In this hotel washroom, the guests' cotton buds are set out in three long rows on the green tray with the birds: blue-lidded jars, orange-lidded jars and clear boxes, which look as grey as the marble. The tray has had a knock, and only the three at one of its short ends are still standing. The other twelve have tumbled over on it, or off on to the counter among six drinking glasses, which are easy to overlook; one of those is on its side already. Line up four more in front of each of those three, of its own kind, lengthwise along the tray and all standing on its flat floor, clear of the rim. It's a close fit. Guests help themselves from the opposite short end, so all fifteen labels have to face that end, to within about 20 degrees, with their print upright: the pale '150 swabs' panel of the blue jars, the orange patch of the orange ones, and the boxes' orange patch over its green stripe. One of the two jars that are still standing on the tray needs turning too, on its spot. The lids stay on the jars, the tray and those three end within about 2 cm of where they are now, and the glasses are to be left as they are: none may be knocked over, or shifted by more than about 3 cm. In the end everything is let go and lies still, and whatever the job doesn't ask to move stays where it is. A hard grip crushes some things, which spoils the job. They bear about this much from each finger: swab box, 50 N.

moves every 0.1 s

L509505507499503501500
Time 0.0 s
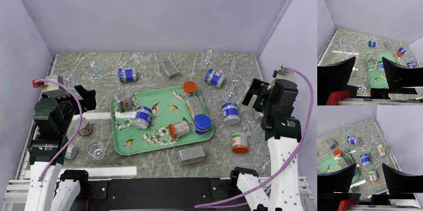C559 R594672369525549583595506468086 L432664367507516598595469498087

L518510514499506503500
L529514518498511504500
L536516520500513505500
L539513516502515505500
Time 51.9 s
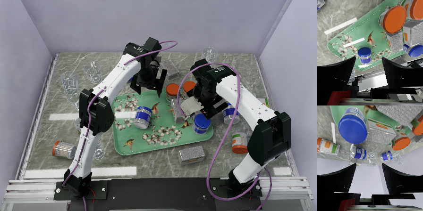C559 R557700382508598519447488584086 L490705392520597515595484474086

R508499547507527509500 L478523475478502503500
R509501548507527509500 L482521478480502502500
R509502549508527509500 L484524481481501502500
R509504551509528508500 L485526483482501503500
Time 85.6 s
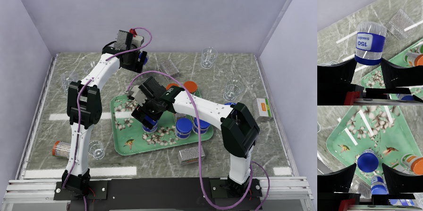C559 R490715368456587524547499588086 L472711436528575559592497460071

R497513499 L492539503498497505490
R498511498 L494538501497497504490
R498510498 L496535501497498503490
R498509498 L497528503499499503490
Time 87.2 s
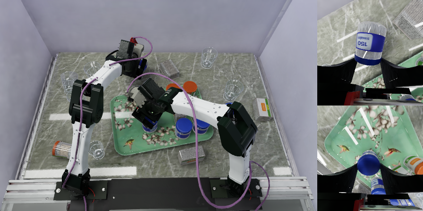C559 R489718368456587523546500589070 L471724437525576560593499462071

R501499500501500500460 L497517499
L497517499498499502490
L497517498498499502490
L497516498498499502490
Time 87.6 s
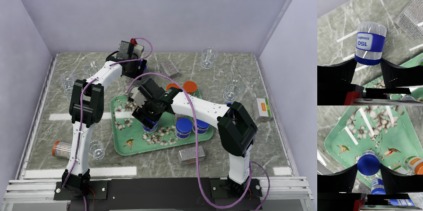C559 R489718368456587523546500589070 L470727437524576560593500463071

L498511498
L499503500
L500497501
L501495502
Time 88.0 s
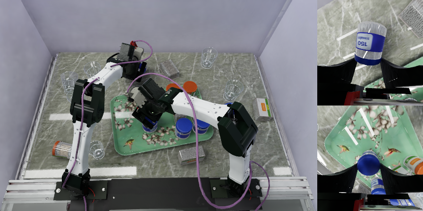C559 R489718368456587523546500589070 L470730437523578559593500463071

L501496501
L501496500
L501496500
L501496501
L501496500
L501496500
L501497500
L501497500
L500497501
L501497500
L501497501
L501497500
L501497500
L500497500
L500501500
L500505500
L500505500
L500505500
L500505499
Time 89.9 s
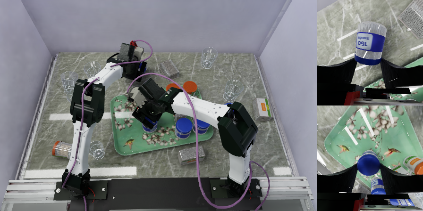C559 R489718368456587523546500589070 L470729437523577560593501463071

L500505498
L500505498499500500516
L499505498499500501516
L499505498499500501515
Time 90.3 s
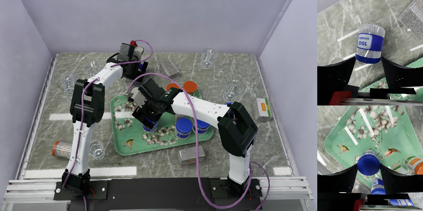C559 R489718368456587523546500589070 L470729438523576560593501463085

L499506497
L499506496
L499506496
L499504497
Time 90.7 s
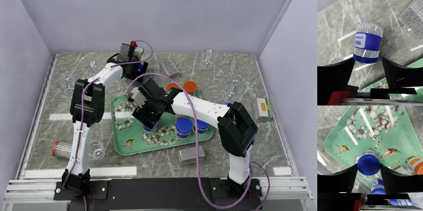C559 R489718368456587523546500589070 L470730437523577560593501463086

L497491493500500500500
L495479489
R499485501500500501490 L487467477499500499500
R498470501501500502490 L481450472500499498500
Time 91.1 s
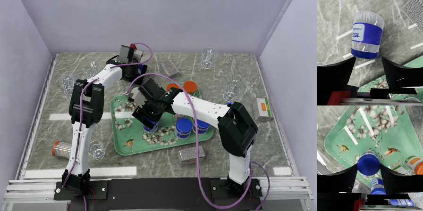C559 R490718367457587522546500589070 L468730432522579557593501463086

R499459500501496502490 L473443471499497497500
R496449500503493504490 L469446474497496495500
R497450497504485506490 L463459475494493496500
R501458492503479506490 L460474471490492497500
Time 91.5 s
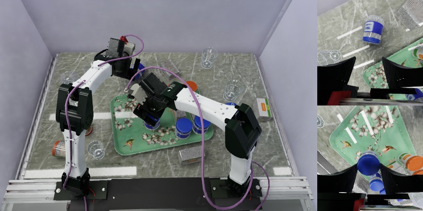C559 R491710367457588522542498590070 L462714427523577560594499466086

R507472486500474504490 L461483465489492498500
R510483483498471503490 L464482463489492498500
R510490481497470502490 L465478462491492497500
R510494478497469503490 L465474464493492497500
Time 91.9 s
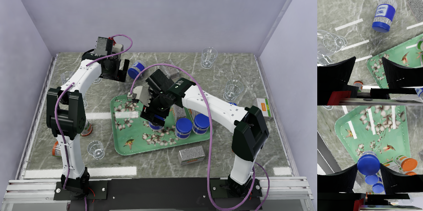C559 R497704363454588510518498598070 L450709417517583554597496475086

R509499478497469503490 L467476464493492498500
R509504478496470502490 L469479464493492498500
R507505480496471503490 L471482463493492499500
R506506481496472503490 L472485461493492499500
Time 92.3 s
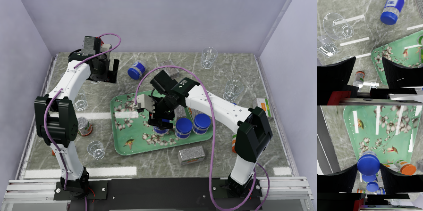C559 R501706358455589497492499600070 L441703409514585552598494483086

R504507484497474504490 L471485458493491500500
R501506487497475505490 L469483457493490501500
R498505490498479506490 L472485461493491501500
R496502492497485506490 L472487460493490501500
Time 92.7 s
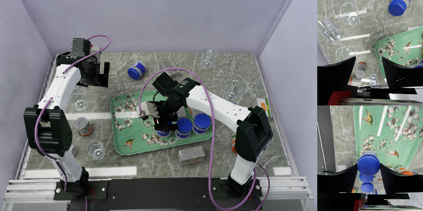C559 R504708356456589489471498596070 L433698398509586550599494491086

R495502493496491505490 L472491457492490501500
R494500493496495505490 L471495452491490501500
R494500494495497504490 L470494451492490501500
R494503497496498505490 L471495451492490501500
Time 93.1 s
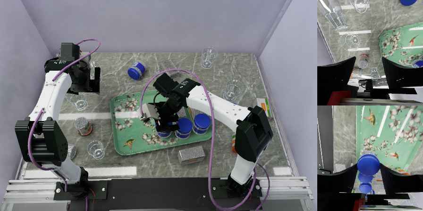C559 R504708355456589487466498594070 L426695387505589546600495500086

R492504500498498507490 L472496451492490501500
R494508501498499506490 L473498451492491501500
R495510502499499506490 L473499451491491501500
R494507503500499506490 L473500450491491501500
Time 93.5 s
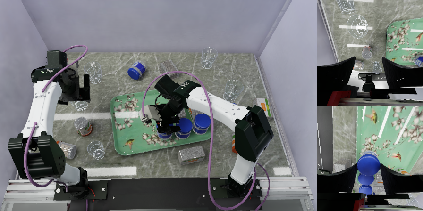C559 R505712355456589485466499594070 L418693374500591542599495510086

R493506503500499506490 L474500450491492501500
R493504503500499506490 L475500450491492501500
R492503503500499506490 L478500453491493500500
R492501502500499506490 L484500462492495500500
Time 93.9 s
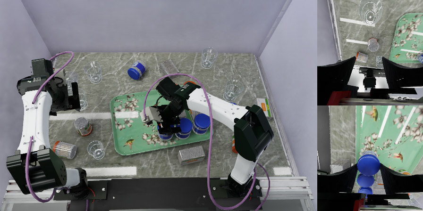C559 R506715355456588485466499594070 L410692362495592539598497521086

R492500502500499506490 L488501467492496500500
R492499501499499506490 L490501471492497500500
R492498501499500505490 L493501477493498500500
R492498501499500505490 L493501478494498500500
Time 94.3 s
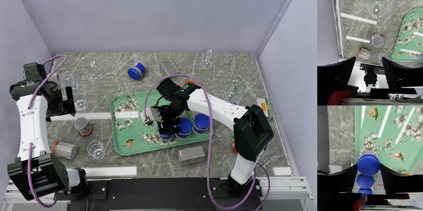C559 R506716356456588485465499594070 L407691356493593536597498525086

R493498500499500505490 L494501479494499500500
R493498500499500505490 L493501479494498499500
R493498500499500505490 L494500481495498499500
R494498500499500505490 L495500483495498499500
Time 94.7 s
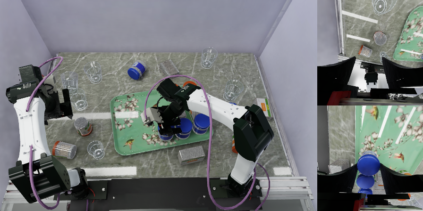C559 R507717355456588485465499594070 L405691353492594534596499527086

R494499499498500504490 L495500485495498499500
R496501498498500503490 L494500485495498499500
R497502498498499502490 L493499485495497499500
R497502498498499502490 L496499487496498499500
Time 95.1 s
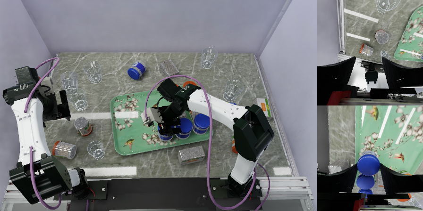C559 R507717355455588484465499594070 L404691351491594532595499530086

R497501498498499502490 L498499489496500499500
R497500498498500502490 L499499492497501499500
R497501498498500502490 L499499492497500500500
R497501498498500502490 L499499493
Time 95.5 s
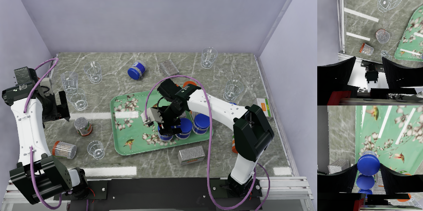C559 R507717355455588484465499594070 L403691350491594532595499531086

R497500498498500502490 L500499493
R496500499 L500499494
R497500500 L499498496
R498500501 L499498498
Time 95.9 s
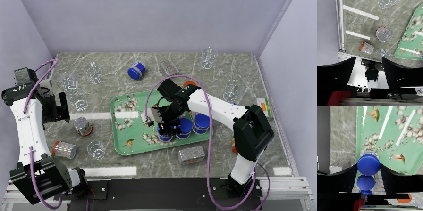C559 R506717355454587483465500594070 L404691348492595529595499531086

L499498500
L499498502
L499498502
L500498502
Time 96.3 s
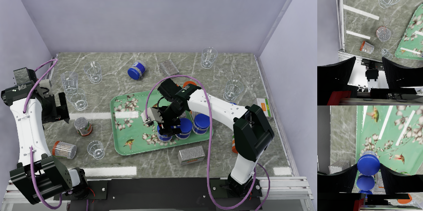C559 R506717355453587483465500594070 L403691348491595529595499531086

hold
hold
hold
hold
R499501500500500500517 L508504512502503498500
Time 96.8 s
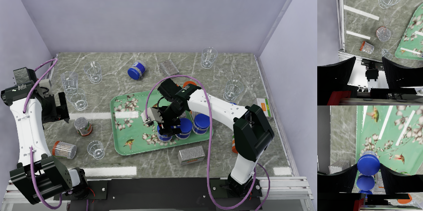C559 R506717355453587483465500594070 L403691348491595529595500531086

R499501500500500500517 L515507523505505496500
R499501500500500500516 L523511533507507495500
L528514540508508494500
L530516543508508493500
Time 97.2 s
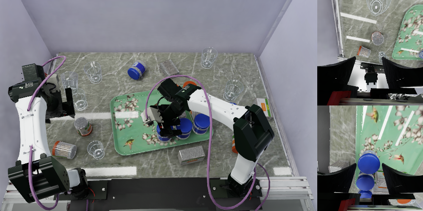C559 R506717355453587483465499594086 L409691356495593536597497522086

L531517544508507493500
L531516545509507494500
L531514545510507494500
R498490502501500501500 L531514545510508494500
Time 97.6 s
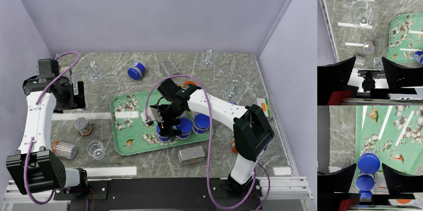C559 R506717355453587483465499594086 L417693368501590544599493512086

R495478506503500503500 L531513545510508494500
R496466505503500503500 L532514545510508495500
R497456503503500503500 L533514545510508495500
R511454497501502500500 L533513545511508495500
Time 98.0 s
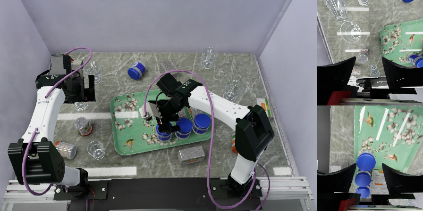C559 R503710358450586486465495594086 L425695379507585552600490502086

R523454493500505497500 L533512545511508495500
R539464488499507494500 L533509545512508495500
R550474487499508492500 L533507546513509495500
R556485487498508491500 L533504546513509495500
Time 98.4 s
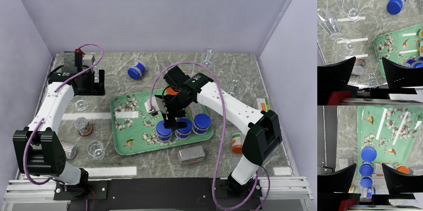C559 R510700357450586488470496595086 L433697391513579559599489492086

R560494487498509489500 L533503547514510495500
R561500487498508488500 L535501548515510495500
R560500487499507489500 L536498550516511496500
R559499488500506489500 L537496551517512496500
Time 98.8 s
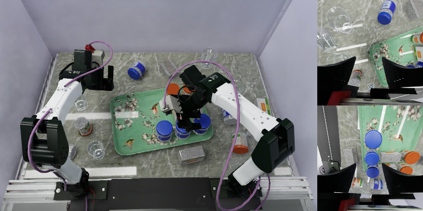C559 R524698355454588491479499598086 L441699400519574564598488484086

R559499488501506490500 L537497550517512496500
R558501487500505489500 L537499549517512496500
R558503487500505489500 L538501547517512496500
R558505486500505489500 L538501547517513496500
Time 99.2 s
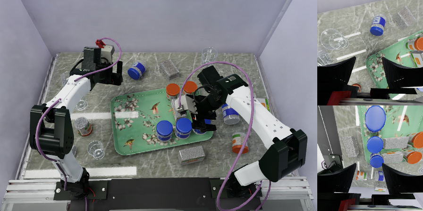C559 R540698354459591496488499599086 L450702414528565571596489473086

R558506485499505489500 L539500547517513496500
R557508484499504489500 L538500546518513496500
R556508484499504489500 L539500545518513496500
R553511484498503489500 L536501540518512496500
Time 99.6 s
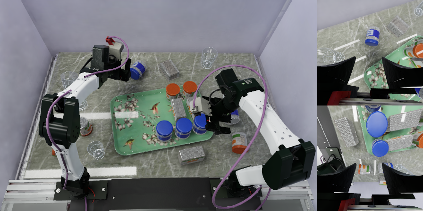C559 R556699353464593500497498600086 L459705425536556574592491462086

R551511483498503490500 L533501536517512496500
R550512484498503490500 L528501532516511496500
R551514485499503490500 L525500530515510496500
R551516486499503489500 L523501528515510497500
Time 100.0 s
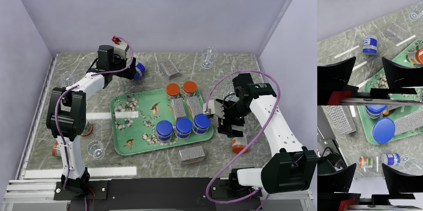C559 R570703352470595503505498600086 L465708434542548577589493455086

R548517487499503489500 L521502525514509497500
R538514490499501490500 L519501519512508498500
R530513492499500492500 L516501516510507498500
R526511493500500493500 L515499514510506498500
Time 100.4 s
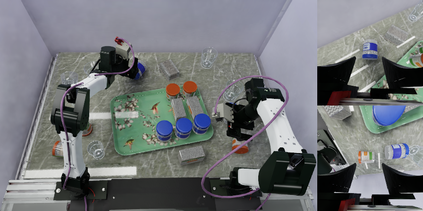C559 R580707350475597504510498599086 L467710438546542578587496451086

R520509492499500494500 L513498511509505498500
R519509492499500494500 L510499508507504499500
R517508492499499494500 L507500506506504499500
R515508491498500494500 L507501505505503499500
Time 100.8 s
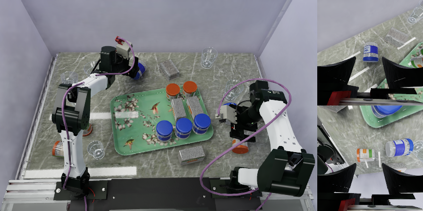C559 R584709350478597505512498599086 L467709440547539579587498450086

R515507491498500494500 L507502504504503499500
R513507491498500495500 L507504503503503499500
R513507490498500495500 L506505502502503500500
R512507488497500495500 L506505502502503500500
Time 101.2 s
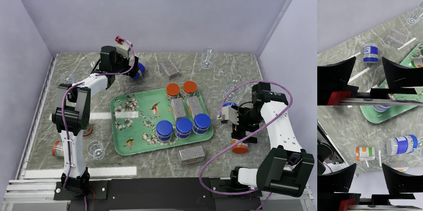C559 R586711350479598505514497599086 L467709440547538580587498450086

R510507487496500496500 L507505502502503499500
R510506486495500496500 L506505502502503499500
R508505487496500496500 L505502501
R507504488496499496500 L504499500
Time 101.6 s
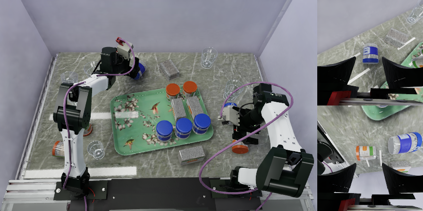C559 R588712349480598504515499599086 L468711441549537579585499448086

R506504488496499497500 L503498499
R505503489496499497500 L502499499
R505503489497499497500
R505503489496499497500 L499501499
